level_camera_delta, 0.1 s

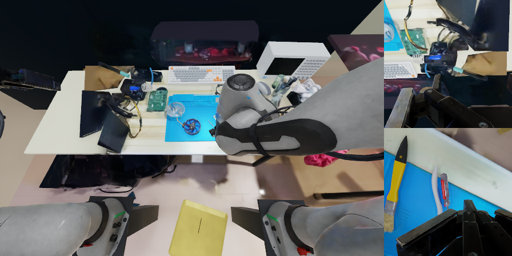R 124 618 272, 2 100 1, -89 2 -45, 0. L -424 304 284, 0 87 49, -100 -1 3, 88. Camera 704, -2 90 44, 100 2 0

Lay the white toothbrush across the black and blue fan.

R505502512500500500522
